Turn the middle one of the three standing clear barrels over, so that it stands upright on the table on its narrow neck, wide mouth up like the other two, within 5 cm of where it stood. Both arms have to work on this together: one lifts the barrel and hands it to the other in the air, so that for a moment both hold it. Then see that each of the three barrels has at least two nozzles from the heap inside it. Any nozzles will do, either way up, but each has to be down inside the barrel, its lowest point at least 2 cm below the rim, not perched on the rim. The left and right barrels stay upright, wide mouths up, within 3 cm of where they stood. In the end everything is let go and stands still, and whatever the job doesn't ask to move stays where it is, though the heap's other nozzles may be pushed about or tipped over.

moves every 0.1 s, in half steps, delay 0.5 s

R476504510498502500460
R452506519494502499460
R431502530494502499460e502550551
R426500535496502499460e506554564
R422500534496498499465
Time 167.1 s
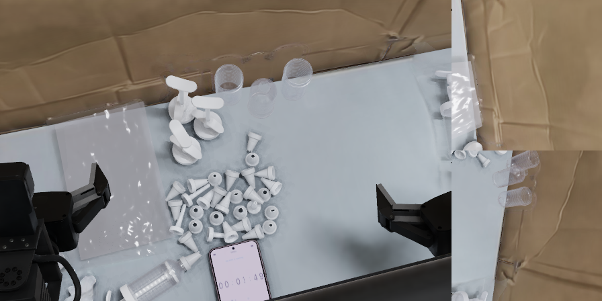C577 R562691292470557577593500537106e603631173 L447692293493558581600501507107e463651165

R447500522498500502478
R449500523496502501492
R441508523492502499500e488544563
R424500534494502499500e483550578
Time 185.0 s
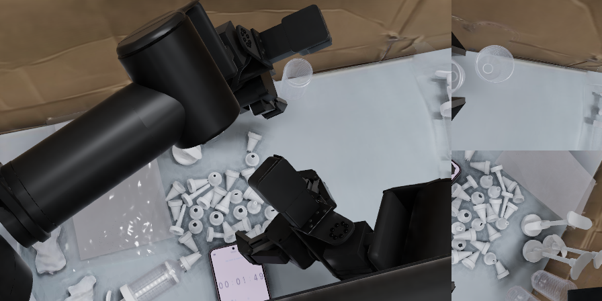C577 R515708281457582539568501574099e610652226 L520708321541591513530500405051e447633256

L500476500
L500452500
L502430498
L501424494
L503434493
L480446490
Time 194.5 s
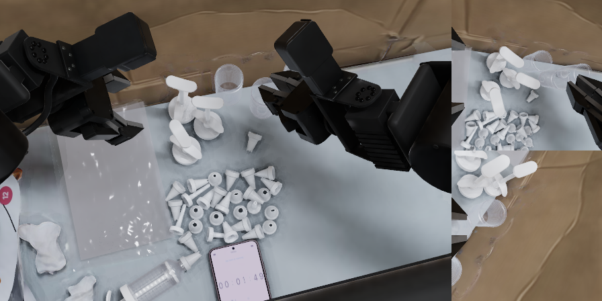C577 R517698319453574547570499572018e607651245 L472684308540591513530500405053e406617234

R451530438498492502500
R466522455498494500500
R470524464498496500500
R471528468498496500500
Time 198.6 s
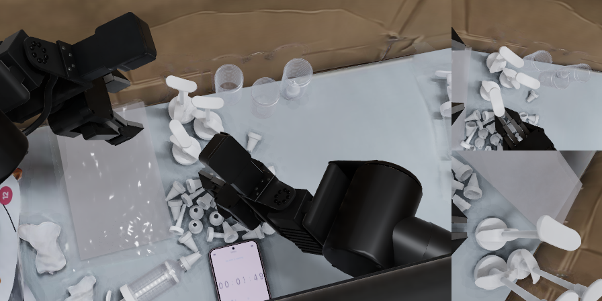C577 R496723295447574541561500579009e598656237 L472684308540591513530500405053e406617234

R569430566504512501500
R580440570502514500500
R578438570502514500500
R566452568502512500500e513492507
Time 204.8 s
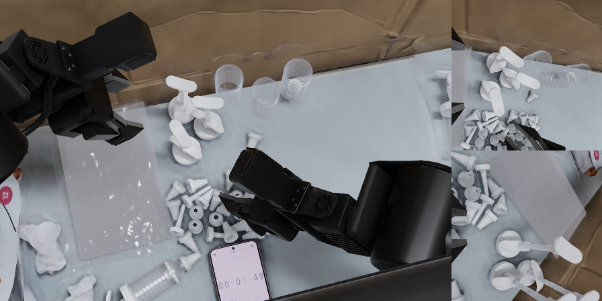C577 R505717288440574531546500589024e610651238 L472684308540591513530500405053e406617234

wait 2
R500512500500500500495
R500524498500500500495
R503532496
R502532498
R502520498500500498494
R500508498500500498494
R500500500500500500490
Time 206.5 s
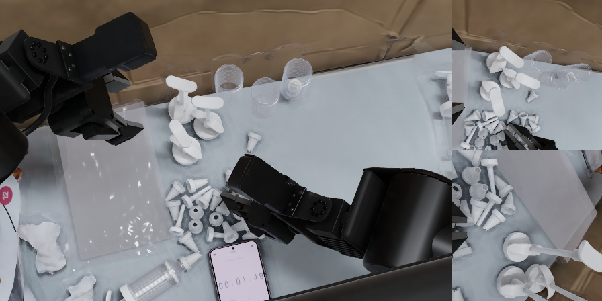C577 R504723287440574531546500589010e609652238 L472684308540591513530500405053e406617234

R512408543500508500500
R519406569502512500500
R522410586504516501500
R523422594504516501500
R522430596504516503500
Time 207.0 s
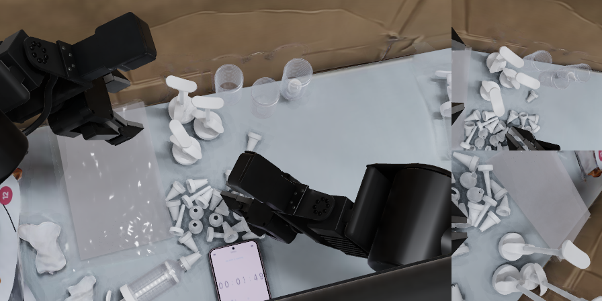C577 R504717287441574531546500589010e610651239 L472684308540591513530500405053e406617234

R521456592502512502500e480500529
R520480579502508502500
R518494565502506500500
R513508547
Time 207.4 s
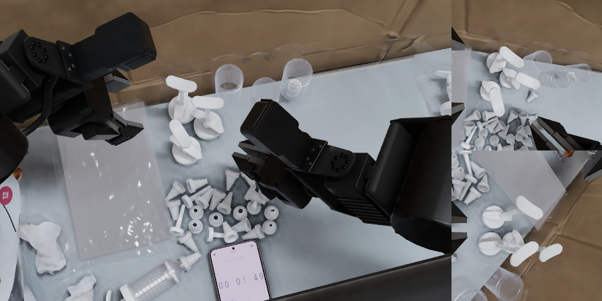C577 R509700300444575535553500585010e610651242 L472684308540591513530500405053e406617234

R510520534
R508526522498502498500
R506520513
R502516509
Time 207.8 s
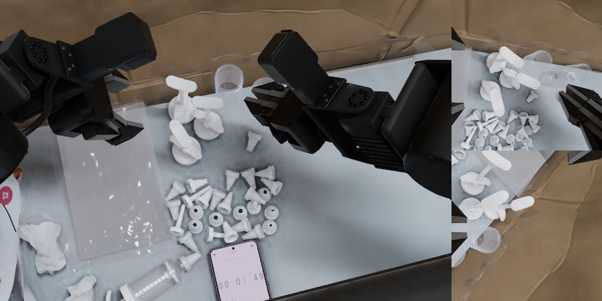C577 R513693315445574539559501581010e607650248 L472684308540591513530500405053e406617234

R500516502
R500516500
R500516498
R500518498
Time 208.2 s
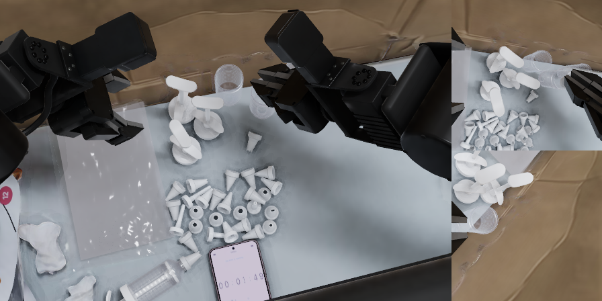C577 R515697322447574540561500580010e607650251 L472684308540591513530500405053e406617234

R500518498
R503514496
R503508496
R500504498
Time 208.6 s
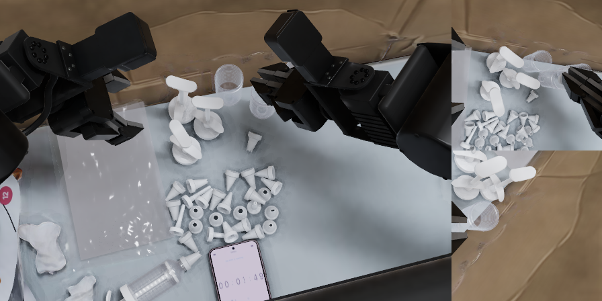C577 R515699323446574541560500580010e607650251 L472684308540591513530500405053e406617234

hold
hold
hold
hold
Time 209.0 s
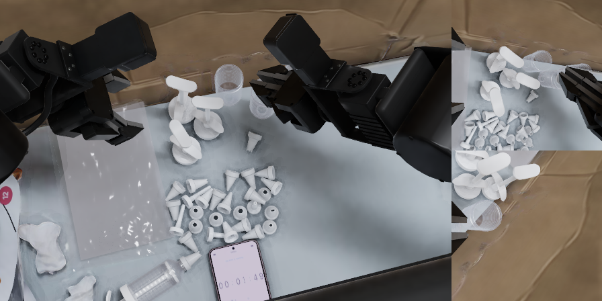C577 R515702323447574541560500580010e607650250 L472684308540591513530500405053e406617234

R500502498500500500514
R500500498500500500507
hold
hold
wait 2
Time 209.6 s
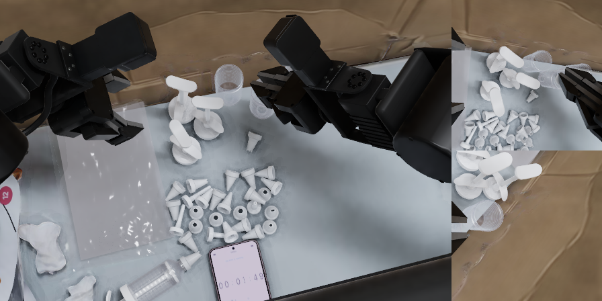C577 R515702323447574540560500580011e607650250 L472684308540591513530500405053e406617234

hold
R499480494
R496460487
R491466464502496502500
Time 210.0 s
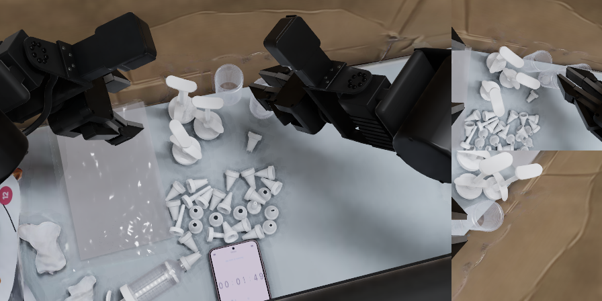C577 R515702323447574540560500580017e607650250 L472684308540591513530500405053e406617234

R485486440502492502500
R485504428500492500500
R485514428500492500509
R485522428498490500509
R488528426498490498506
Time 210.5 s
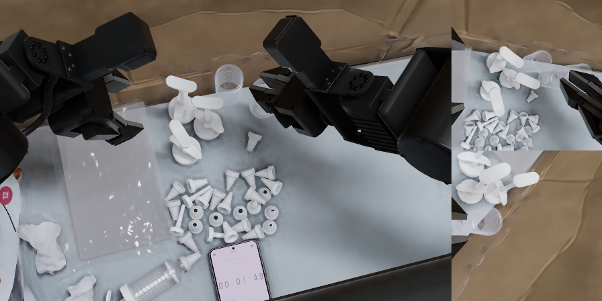C577 R514696319446574540560500580017e608650249 L472684308540591513530500405053e406617234

R487530430500492500500
R485534428500492500500
R487536428498492500500
R490522455498494500500
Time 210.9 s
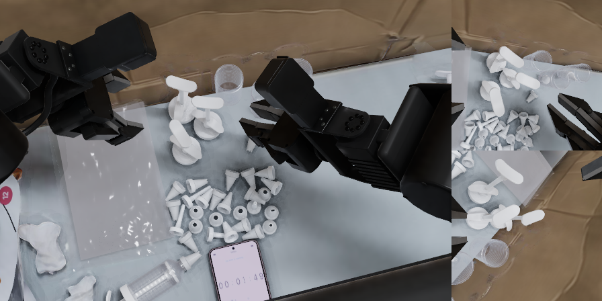C577 R511698307444574538555500583021e610650244 L472684308540591513530500405053e406617234

R495526464498496500500
R496530469500496498500
R495534460500494498500
R495528471
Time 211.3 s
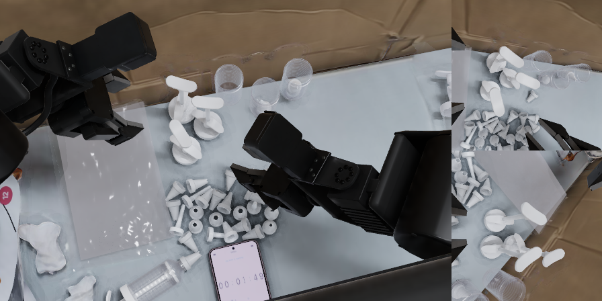C577 R508704293442574535551500586025e612650238 L472684308540591513530500405053e406617234

R499524475
R501522486
R499520494
R500518498
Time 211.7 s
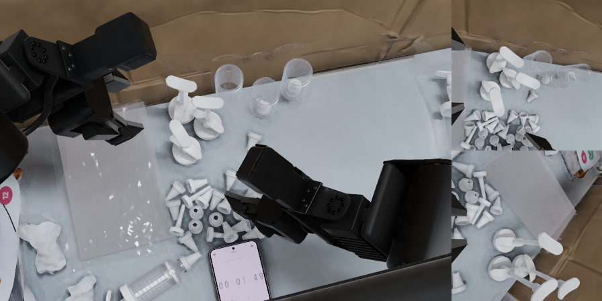C577 R506709285441574532547500588025e613650235 L472684308540591513530500405053e406617234

R499514496
R498514498
R496516497498498500500
R496512497
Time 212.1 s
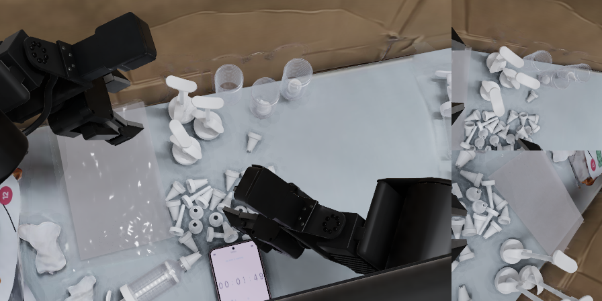C577 R506713282441574532547499588025e613650234 L472684308540591513530500405053e406617234

R498504502
hold
hold
hold
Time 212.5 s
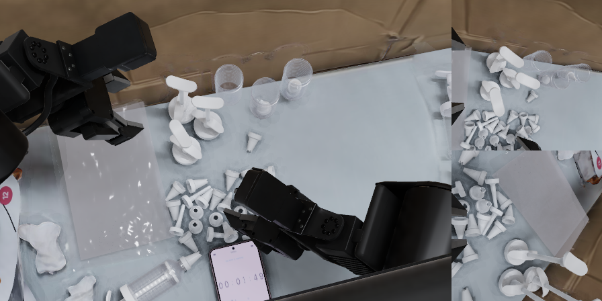C577 R506717281441575531546500589025e613651234 L472684308540591513530500405053e406617234

R498512502502500502495
R498524502502500502495
R500532498
R500532498
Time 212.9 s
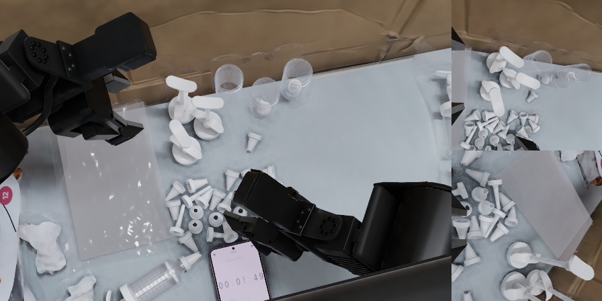C577 R506717281441575531546500589025e612651234 L472684308540591513530500405053e406617234

R500518498498500500494
R500506500500500500494
R498500502500500500489
R498500500500500500491
R500500500500500500493
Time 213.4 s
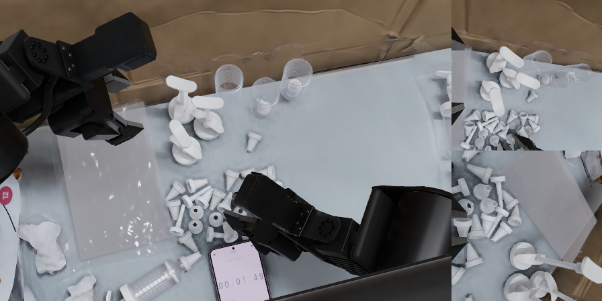C577 R506722282440574531546500589020e612651234 L472684308540591513530500405053e406617234

R500500500500500500494
R500500500500500500495
R500500500500500500495
R500478500500500500504
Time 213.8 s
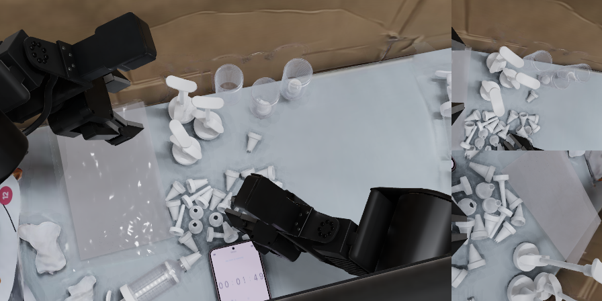C577 R506723282440574531546500589011e611651234 L472684308540591513530500405053e406617234

R500456500
R504428521502502500500
R511416537500506500500
R514418566502510500500
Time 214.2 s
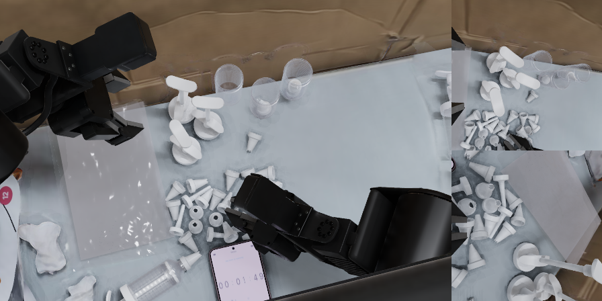C577 R506723282440574531546500589010e611651234 L472684308540591513530500405053e406617234

R518426587504512501500
R518430597504514501500
R518430597504514501500
R516444589504512501500
